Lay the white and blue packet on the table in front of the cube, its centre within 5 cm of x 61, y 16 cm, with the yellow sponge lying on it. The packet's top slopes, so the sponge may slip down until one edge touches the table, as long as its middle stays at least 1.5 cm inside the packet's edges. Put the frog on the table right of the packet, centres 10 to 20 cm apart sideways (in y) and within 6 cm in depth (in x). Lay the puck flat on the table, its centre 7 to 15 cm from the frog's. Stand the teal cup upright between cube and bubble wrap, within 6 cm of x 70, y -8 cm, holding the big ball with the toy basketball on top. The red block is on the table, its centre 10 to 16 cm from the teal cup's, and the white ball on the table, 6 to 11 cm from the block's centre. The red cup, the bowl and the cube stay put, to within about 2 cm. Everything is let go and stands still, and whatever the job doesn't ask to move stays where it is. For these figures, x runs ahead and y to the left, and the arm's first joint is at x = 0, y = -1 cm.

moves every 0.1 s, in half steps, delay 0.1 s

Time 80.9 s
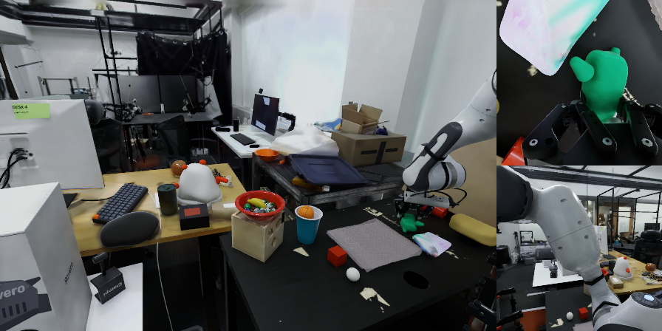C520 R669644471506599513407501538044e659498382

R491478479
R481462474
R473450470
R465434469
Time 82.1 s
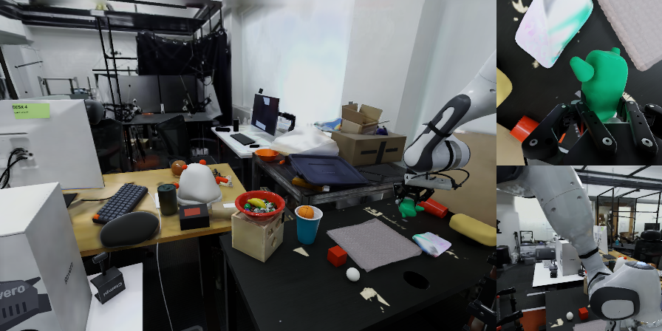C520 R662625468505599514406500534044e656480378

R495498494497508500490
R496496498497508500490
R494496499498508501490
R494496499498508501490
R494496499498508501490
R494496499498508501490
R494496499498508501490
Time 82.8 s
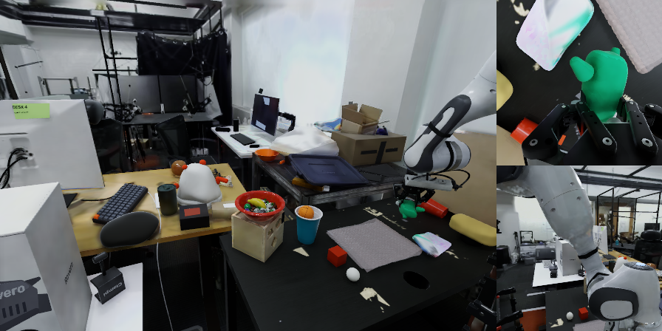C520 R662625467505599514406500535044e656480378

R494496499497506500490
R496496498
R497496500
hold
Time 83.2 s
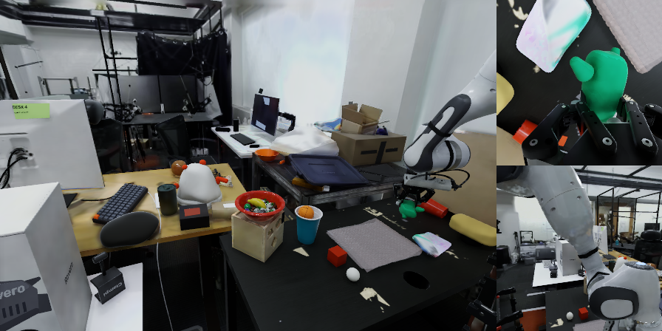C520 R661625467505599513407500537044e656480378

hold
hold
hold
hold
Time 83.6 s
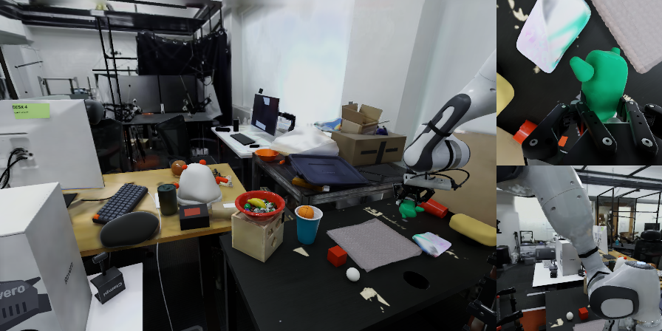C520 R661625467505599512407500537044e656479377

hold
R503500503
R503500503
R503502503
hold
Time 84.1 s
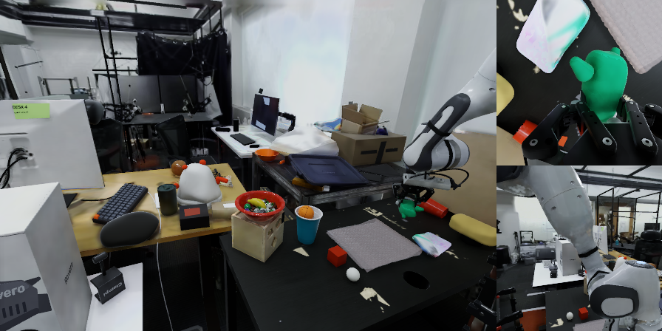C520 R661625467505599512407500537044e655479377

R485506481502494499490
R467510460502488499490
R443504446503482500490
R427494441503478500490
R421482443504474499490
R445478460504478499490
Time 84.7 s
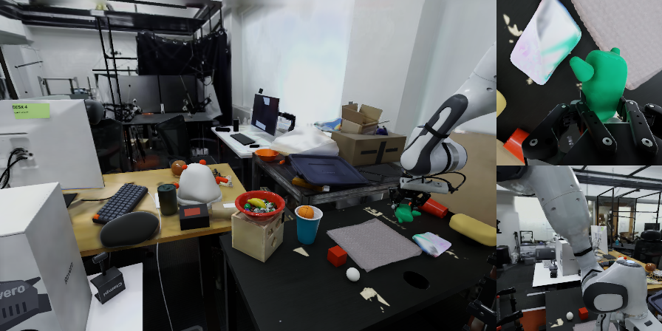C520 R653626460504599511405501532044e652477377

R443476461506478501490
R442476460506476501490
R431478456506472501490
R439482459506474501490
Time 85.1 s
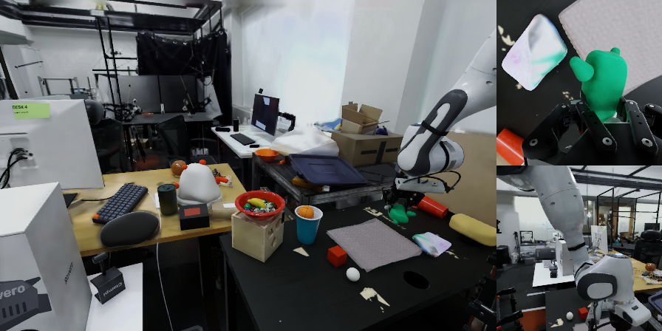C520 R643624455504599511403501523044e647473374

R433482459506474501490
R429482457506472501490
R422482455507470502490
R436484462505474503490
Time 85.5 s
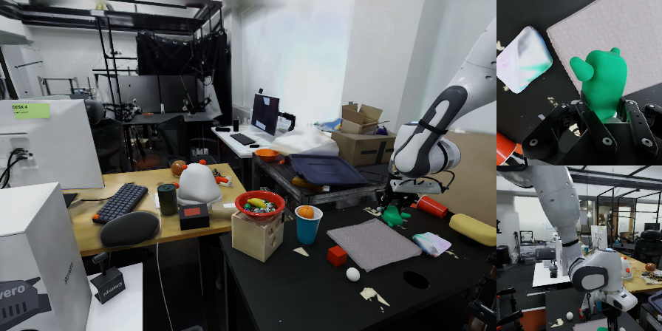C520 R631622448503599512401501512044e642469372

R433484462505472503490
R430484461505470503490
R422484458505466503490
R434486463505470503490
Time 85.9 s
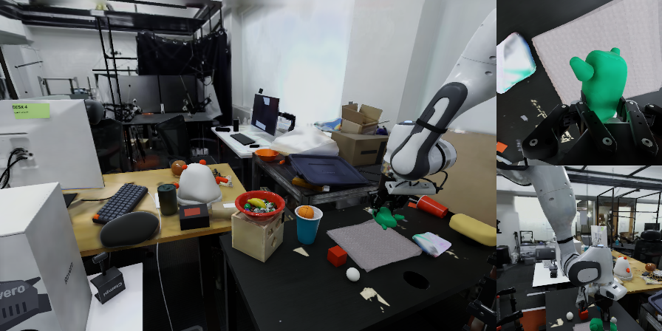C520 R622620443501599512400501503044e639466370

R431488463505472503490
R429488462507472502490
R421488459507470502490
R433490464505474503490
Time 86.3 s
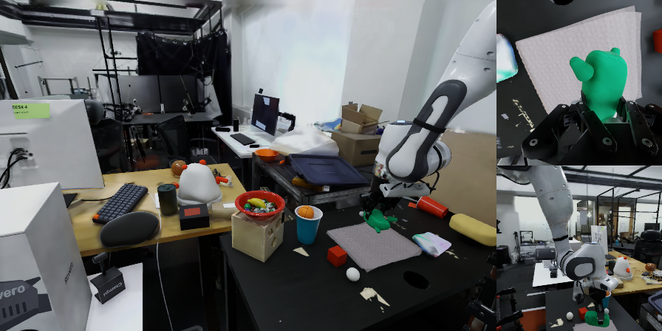C520 R609619437500599512400501490044e634464367

R431492463504476502490
R430494464505476503490
R422494460505474503490
R432496467505478503490
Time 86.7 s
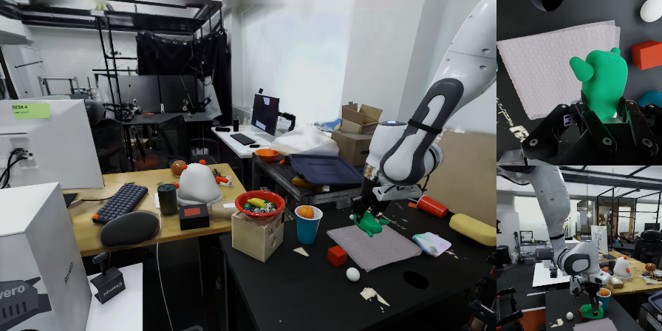C520 R600619432499599511402501482044e630463365

R428498465505478503490
R426500465505478503490
R419502460505476503490
R432502467505482503490
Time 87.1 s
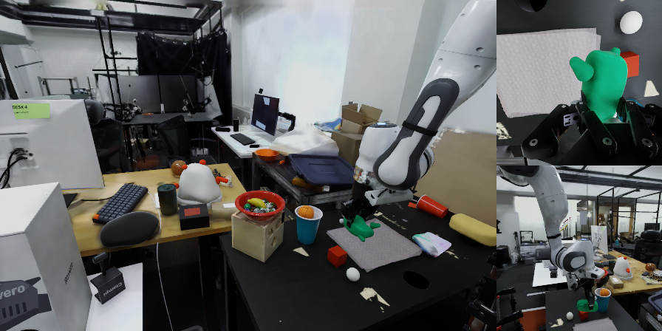C520 R589619426498599511404501472044e624463363

R430506467505480506490
R427510467505478506490
R420516464504476505490
R429516470504480505490
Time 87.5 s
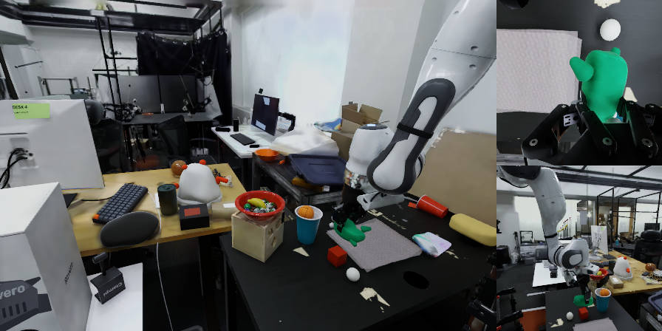C520 R579619420497599511407501463044e619463360

R424522469504480505490
R416524470505478506490
R408528469505476506490
R420526477505480506490
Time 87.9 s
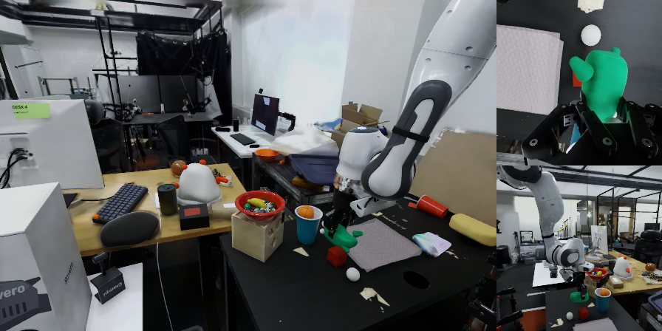C520 R569620414496599511411502455044e615464358

R417534480503478507490
R414542482502476506490
R417544487502476506490
R423560493502480506490
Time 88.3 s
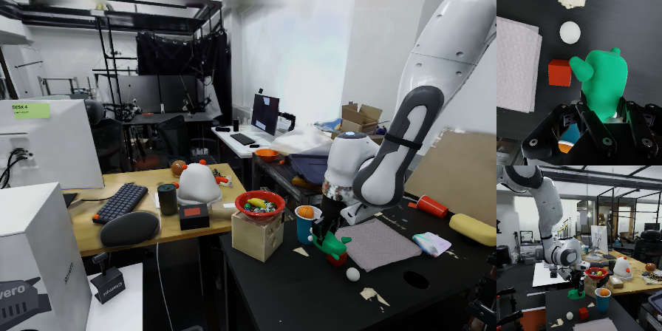C520 R559623409495599511416501446044e610467357

R428572499502484506490
R444588510503488503490
R454600516503492503490
R470598517504494505490
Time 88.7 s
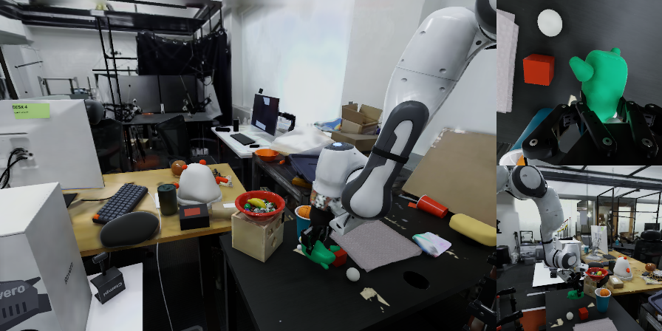C520 R551630407494599510419501442044e605474358

R481590515504494505490
R491566508505496506490
R494544499503496507490
R492526499503496507531
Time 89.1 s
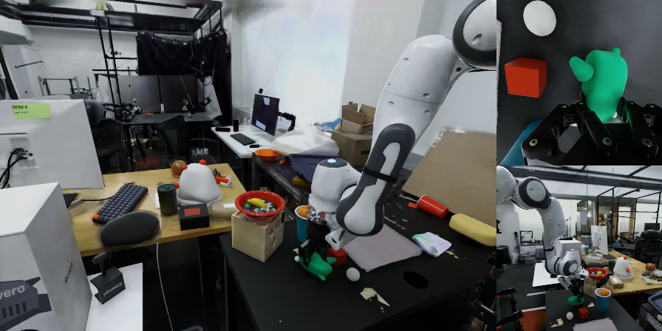C520 R551641407495599509419501441044e601483360

R488514502505496506531
R488510504505496506531
R488508504505496506523
R487510503503496507514
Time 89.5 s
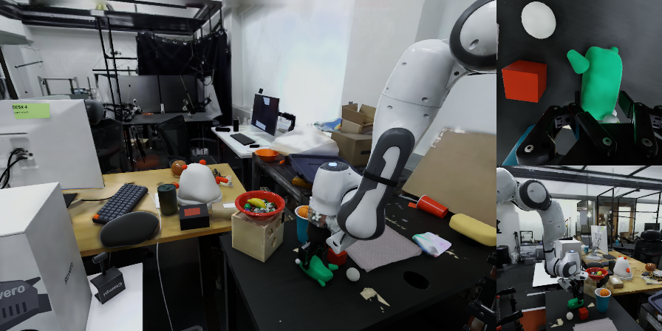C520 R551642406495599510419501441065e601484360

R488510504503496507505
R490510503503496507500
R490510503502496506500
R490510503502496506500
R490510503502496506500
R490510503502496506500
R490510503502496506500
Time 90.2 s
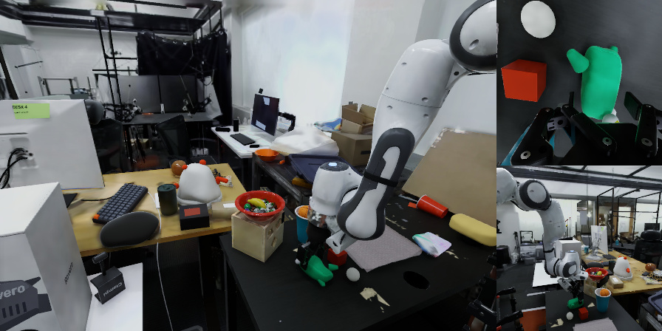C520 R551642406494599510419501441075e601484360

R490510503502498506500
R497502497
R505490493
R510472490
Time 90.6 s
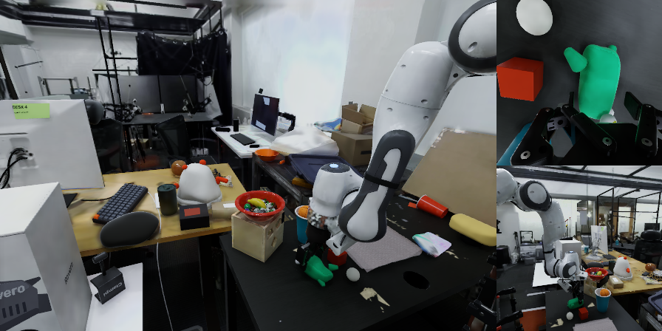C520 R549642406492599511420500440075e601484360

R516458485
R530432473500500500513
R542410463500500500513
R565402450500502500510
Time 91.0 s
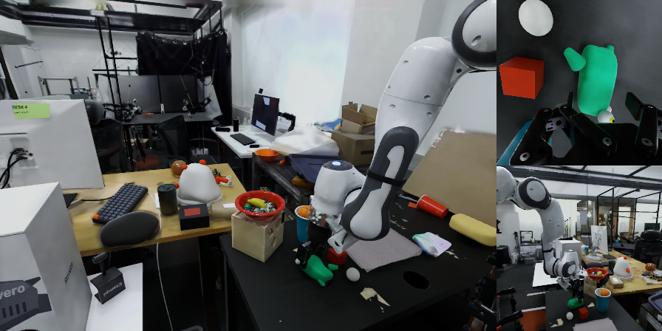C520 R550639405491599511421500439082e602482360

R588400440
R580386462
R561368487
R537392498
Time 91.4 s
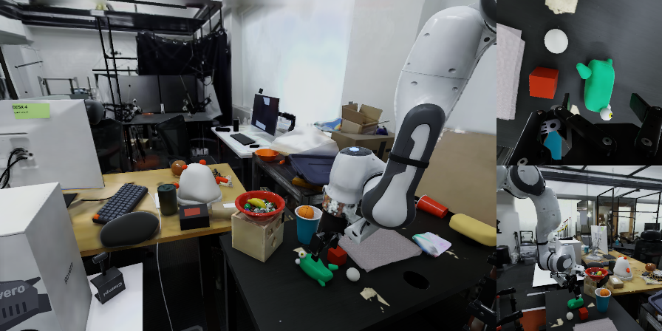C520 R558627401491599512420500440088e606470356

R527424496
R524458486496496495500
R521482478496494495500
R516492479496494495500
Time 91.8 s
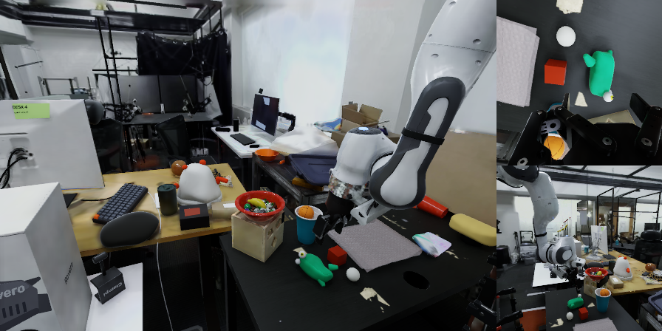C520 R560617404490599513419500442088e612461354

R515492483496494495500
R513490487496496495500
R513490487496496495500
R514490489496496495500
R514490489497496497500
R514490489497496497500
R514490489497496497500
R512490490497496497500
R512490490497496497500
R512490490497496497500
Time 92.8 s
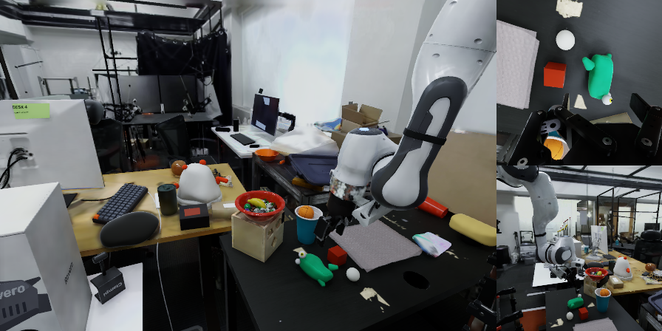C520 R560617402490599512419500441088e612461354

R511490491
R511490491
R509488492
R509488492
R509488492
R511490491
R511490491
R511490494
R509492495
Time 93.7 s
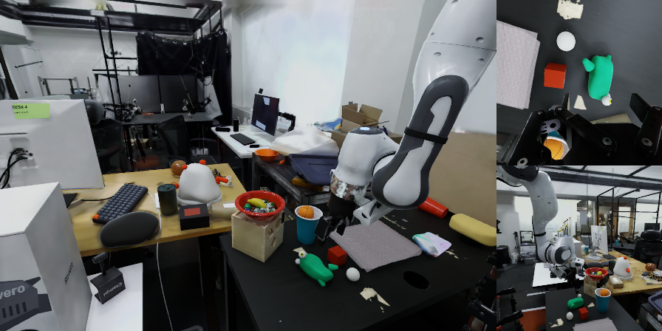C520 R561617402491599512420500441088e612460354

R506494495
R506494495
R506494495
R519498505497506497500e511496504
R556506537496526498500e525502518
R611518580493558498500e545510540
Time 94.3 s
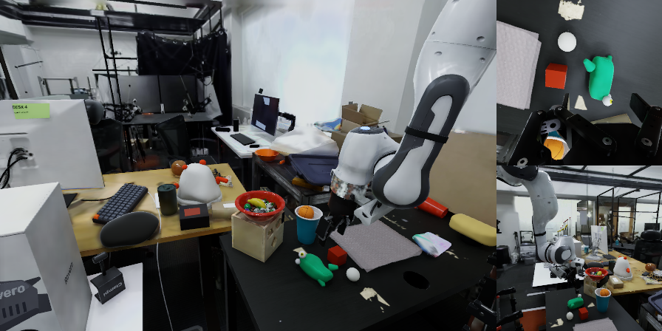C520 R562617402491599512419500442088e614460354

R672532621492594499500e571522563
R733548646490622500500e595536580
R676544610493596501500e573536565
R701556603493608503500e584546566
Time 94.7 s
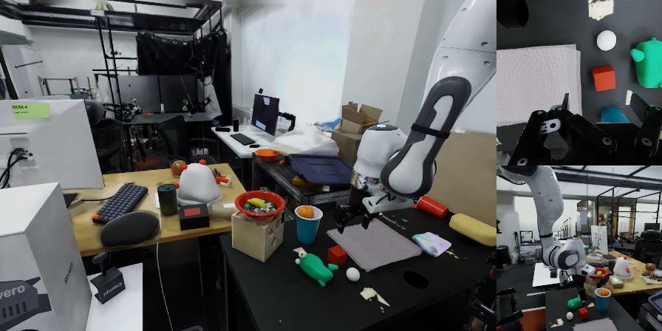C520 R593620421498599511401499487088e626462362

R725564588493624503500e596552564
R770572580490644503500e616558564
R703558557493606501500e589550549
R703558539494604502500e594550540
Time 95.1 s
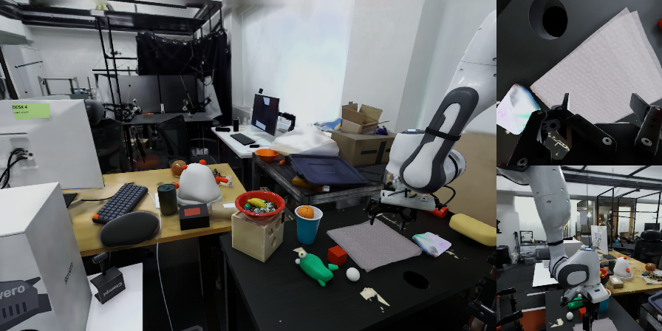C520 R625626431502600508408499539088e639466369

R687556521494602502500e586548531
R674552509494598502500e581544524
R635542504496576501500e563538518
R573532505496548501500e536528512
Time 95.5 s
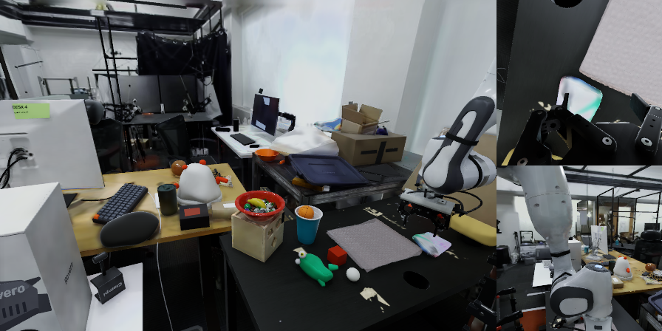C520 R656632434505600504437499577088e654471373

R522522505498526501500
R491514508498514501500
R482512507498510501500
R487512506497508500500
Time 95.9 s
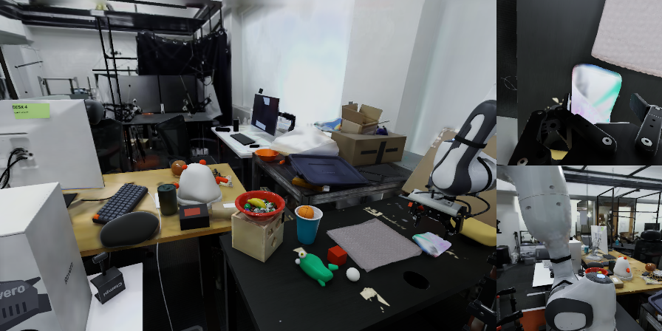C520 R663634434504600504447499585088e659473374

R492512506497508500500
R494512505497508500500
R494512505497508500500
R494512505497506500500
R494512505497506500500
R496516508497506500500
R497518513497508500500
R501522517497508500500
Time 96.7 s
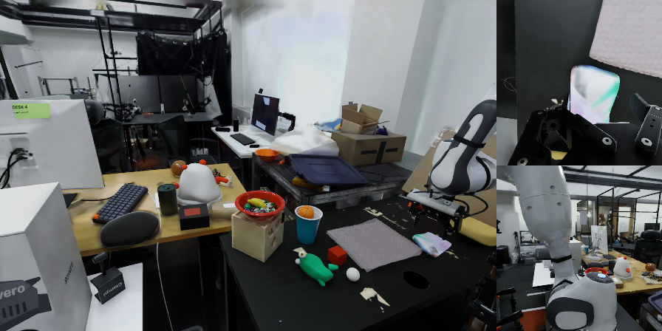C520 R663634434504600503447500585088e659473374

R501524520497508500500
R502526522498508501500
R502526519498508501500
R503528516498508501500
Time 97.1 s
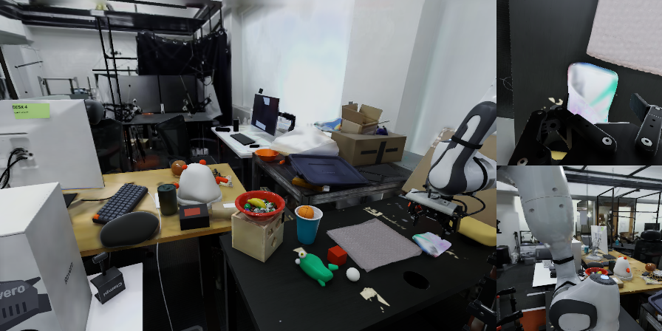C520 R663635436505600503448500585088e659475375

R504530512498508501500
R503532510497508500500
R505534509497508500500
R505532509498508501500
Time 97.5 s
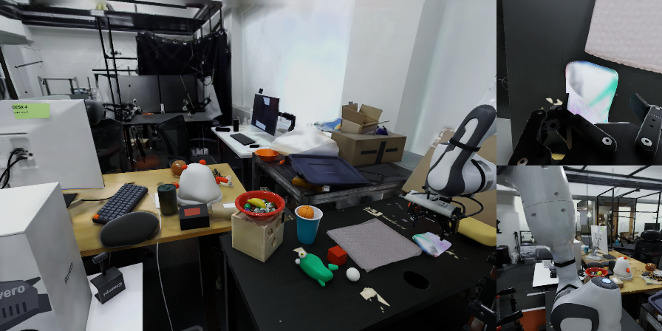C520 R664637437505600503449500586088e659477376

R505532506498508501500
R503532503498508501500
R501534502500506500500
R498532501500506500500
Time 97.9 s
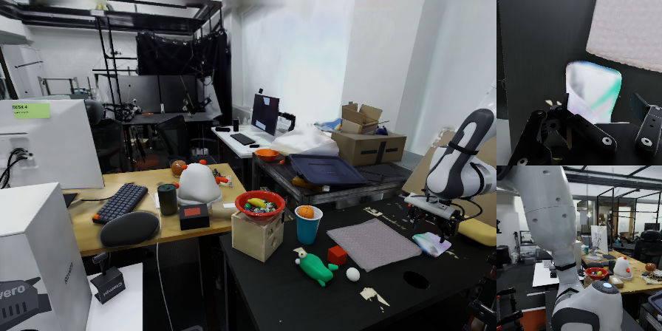C520 R665640437505600503449500586088e660479377

R497532503500506500500
R497532505502506499500
R496532508503506500500
R496532508503506500500
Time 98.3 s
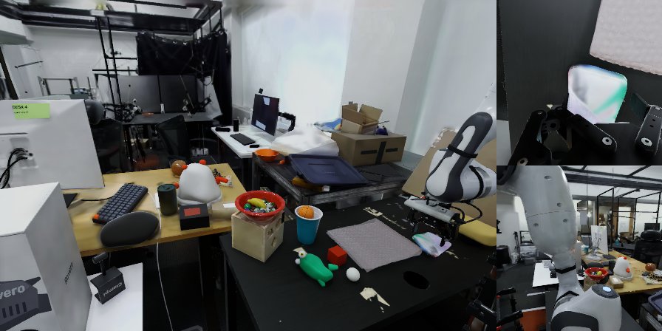C520 R665642436505600501449501586088e660481378

R496534511503506500500
R496532511503506500500
R495530507504506499500
R497526503504506499500
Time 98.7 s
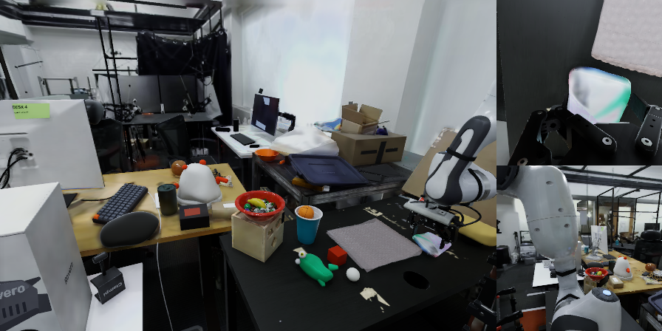C520 R664645435504600501449502586088e660483379

R497524497504506499500
R499520498504506499500
R501518494504506499500
R502518490504506499500
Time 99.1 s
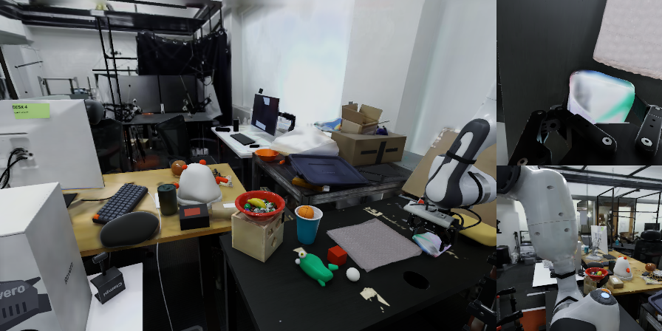C520 R664647435504600501449501586088e660484379

R502516490503506497500
R503518495502506499500
R504520499502506499500
R503522503504506499500
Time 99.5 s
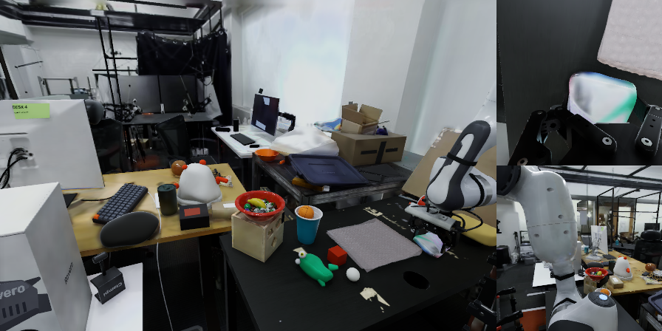C520 R665648433504600501450501586088e660485379

R504526505504506499500
R502528506504506499500
R502528506504506499500
R502528509504506499500
